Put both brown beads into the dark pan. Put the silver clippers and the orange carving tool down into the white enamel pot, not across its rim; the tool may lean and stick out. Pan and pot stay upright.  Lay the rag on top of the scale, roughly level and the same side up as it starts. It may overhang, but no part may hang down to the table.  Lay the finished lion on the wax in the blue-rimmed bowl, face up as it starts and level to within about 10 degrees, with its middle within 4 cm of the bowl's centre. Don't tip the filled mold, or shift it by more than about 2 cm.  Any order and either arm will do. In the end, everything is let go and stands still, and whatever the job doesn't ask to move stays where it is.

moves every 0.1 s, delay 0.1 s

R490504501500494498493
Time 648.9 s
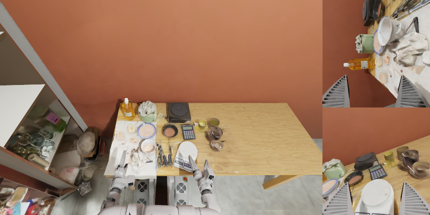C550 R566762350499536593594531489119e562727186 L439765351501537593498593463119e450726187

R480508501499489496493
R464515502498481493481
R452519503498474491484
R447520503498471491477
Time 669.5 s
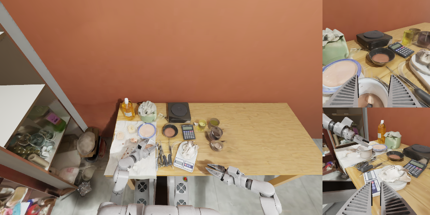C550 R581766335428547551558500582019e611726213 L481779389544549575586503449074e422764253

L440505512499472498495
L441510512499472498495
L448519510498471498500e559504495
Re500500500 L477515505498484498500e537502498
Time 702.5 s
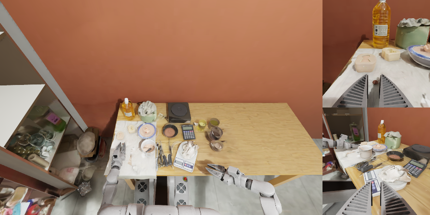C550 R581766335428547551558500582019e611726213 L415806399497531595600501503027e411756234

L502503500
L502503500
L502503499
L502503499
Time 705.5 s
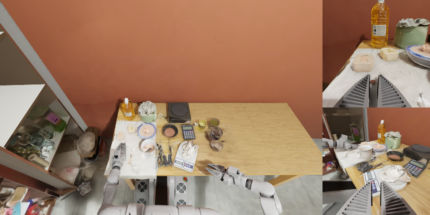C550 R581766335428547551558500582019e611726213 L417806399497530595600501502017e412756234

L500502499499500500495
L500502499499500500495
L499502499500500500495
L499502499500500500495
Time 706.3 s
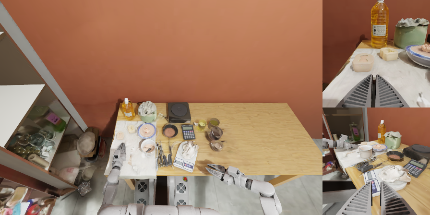C550 R581766335428547551558500582019e611726213 L417806398498530595600501502007e412756234

L499502499
L499502499
L499502499
L499502499
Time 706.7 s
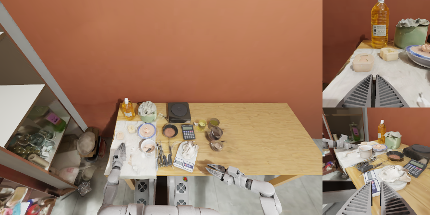C550 R581766335428547551558500582019e611726213 L417806398497530595600501503007e412756234

L499502499
L499502499
L499502499
L499502499
L499502499499500500524
L499502499499500500524
L500500500500500500514
L500500500
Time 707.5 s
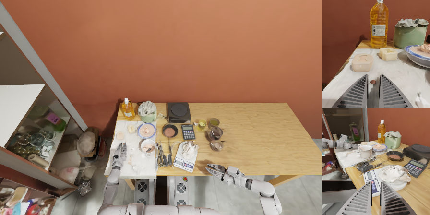C550 R581766335428547551558500582019e611726213 L418806398498530595600501502027e412756234

L500499499
L500498499
hold
hold
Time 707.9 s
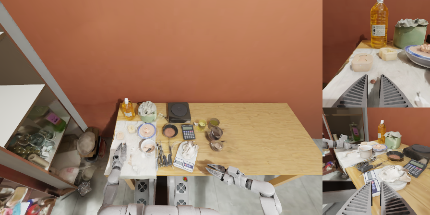C550 R581766335428547551558500582019e611726213 L418806398498530595600501502029e412756234

hold
L499498501
L498497501
L498498502
L498499502
L498500502
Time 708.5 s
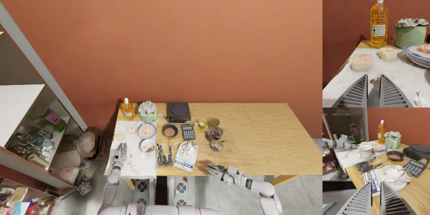C550 R581766335428547551558500582019e611726213 L418806398498531595600501502029e412756234

L498500502
L498500502
L498501501
hold
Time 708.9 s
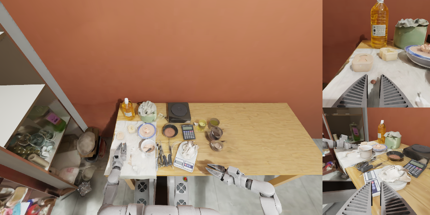C550 R581766335428547551558500582019e611726213 L417806398498530595600501502029e412756234

hold
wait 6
L499501501499500500495
L499501501499500500495
L499500501499500500495
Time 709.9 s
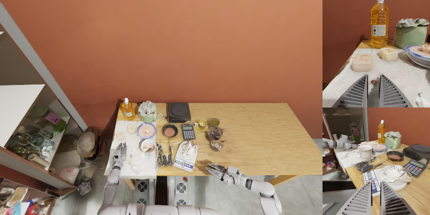C550 R581766335428547551558500582019e611726213 L417806398497530595600501502026e412756234

L499500501500500500495
L499501501500500500495
L498501500500500500495
L499500500500499500495
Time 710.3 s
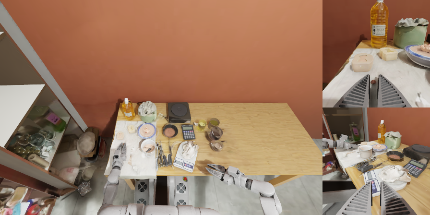C550 R581766335428547551558500582019e611726213 L418806398498531595600501502018e412756234

L499500500500499500495
L499500500500500500495
L499500501500500500495
L499500500500500500495
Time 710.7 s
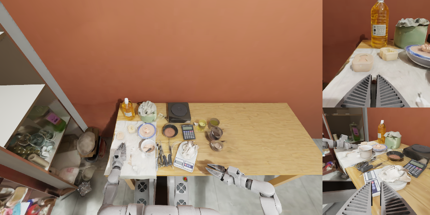C550 R581766335428547551558500582019e611726213 L417806398497531595600501503009e412756234

L499500500500500500495
L499500500500500500495
L499500500500500500495
L499500500500500500495
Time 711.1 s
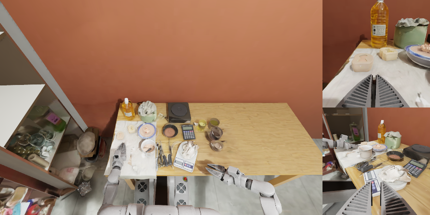C550 R581766335428547551558500582019e611726213 L417806398497531595600501502007e412756234

L499500500500500500509
hold
hold
hold
L500492501498501500500
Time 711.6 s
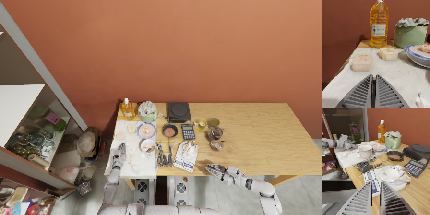C550 R581766335428547551558500582019e611726213 L417806398498531595600501502007e411756234

L502483501496503500500
L509467503493507501500
L515458504491509501500
L528453509492510501500
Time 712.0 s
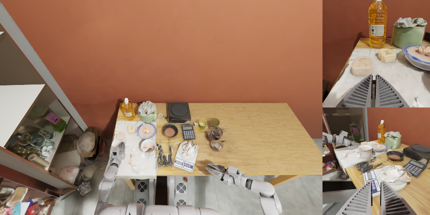C550 R581766335428547551558500582019e611726213 L418799398502540592600501497007e407754236

L538454513492510501500
L550464518496508501500
L560473523500507502500e513516544
L567484523500507500500e520517544
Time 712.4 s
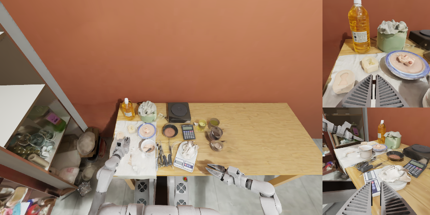C550 R581766335428547551558500582019e611726213 L435787403513549586599501485007e403754249

L566487524500506500500
L565490524500506500500
L564491524500505500500
L563491524500505500500
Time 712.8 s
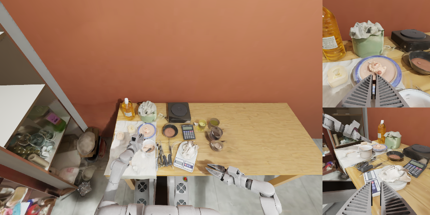C550 R581766335428547551558500582019e611726213 L463786410521552583597501475007e412759267

L564491524500506500500
L564492525500506500500
L565492525500506500500
L565493524500505500500
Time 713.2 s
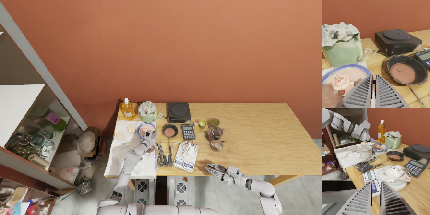C550 R581766335428547551558500582019e611726213 L490786418528554580594501467007e424760284

L565495524500505500500
L560506523497504501500
L552517523494502503500
L537521518494501503500
